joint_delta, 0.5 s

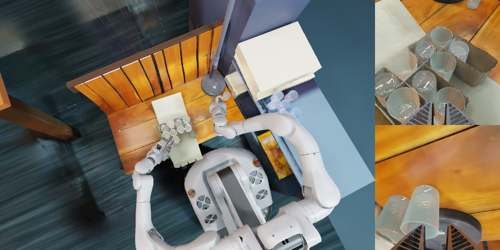R joints 39 -14 -138 -89 -28 -31 58, 637 -157 73, 58 -32 -75, 39 92 -8, 27. L joints 40 66 23 -103 -34 38 -46, 505 224 101, 31 -55 -77, -82 -56 8, 15. Camera 356 179 1468, 14 -7 -99, -41 -91 0

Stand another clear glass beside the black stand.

R650420458262486456523501 L470455539533533496507499
